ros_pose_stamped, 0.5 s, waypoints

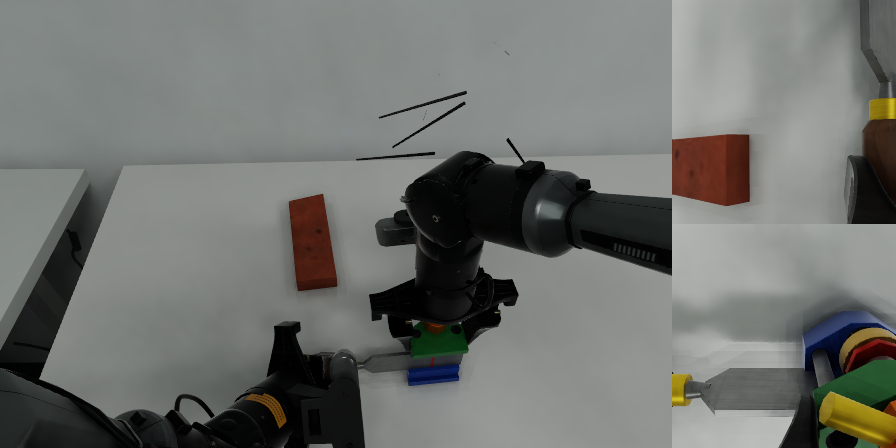R 310 -63 77, 0 -1 -100, 7 -100 1, 60. L 292 60 40, 66 -42 -62, -70 -5 -71, 21. Camera 25 29 580, 67 2 -74, -2 -100 -5
right_pose: {position: {x: 0.3105, y: -0.0634, z: 0.0772}, orientation: {x: 0.999, y: 0.034, z: 0.001, w: 0.005}}
right_gripper: {position: 0.0600}
left_pose: {position: {x: 0.2921, y: 0.0600, z: 0.0400}, orientation: {x: -0.592, y: 0.679, z: -0.416, w: 0.122}}
left_gripper: {position: 0.0209}

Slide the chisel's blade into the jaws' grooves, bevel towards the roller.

right_pose: {position: {x: 0.3103, y: -0.0635, z: 0.0772}, orientation: {x: 0.999, y: 0.034, z: 0.001, w: 0.005}}
right_gripper: {position: 0.0187}
left_pose: {position: {x: 0.2935, y: 0.0375, z: 0.0402}, orientation: {x: -0.594, y: 0.679, z: -0.415, w: 0.121}}
left_gripper: {position: 0.0000}
